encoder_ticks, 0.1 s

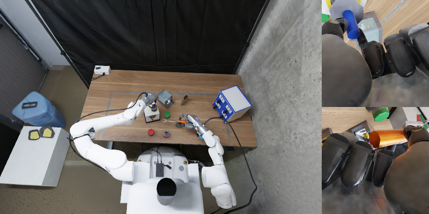R joints -83 -23 7 -122 -23 20 27, 425 -102 141, 9 74 -67, -100 6 -6, 17, tips -54 -152 226, -52 -176 224, -27 -140 130, -8 -146 122, 9 -152 116. L joints -19 66 94 -134 13 41 -20, 531 98 192, 1 0 -100, 100 -8 1, 15, tips -56 159 216, -57 184 216, -28 152 127, -8 157 118, 9 162 111. Camera -86 39 1314, 47 1 -88, 3 -100 1
1102,1788,2131,662,1782,2276,2351,17,-54,-152,226,-52,-176,224,-27,-140,130,-8,-146,122,9,-152,116,1830,2799,3114,521,2191,2511,1815,15,-56,159,216,-57,184,216,-28,152,127,-8,157,118,9,162,111

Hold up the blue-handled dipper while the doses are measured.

1102,1788,2131,662,1782,2276,2351,0,-54,-152,226,-52,-176,224,-27,-140,130,-8,-146,122,9,-152,116,1844,2793,3123,531,2197,2508,1828,0,-56,158,216,-57,184,216,-28,152,127,-8,157,118,9,162,111
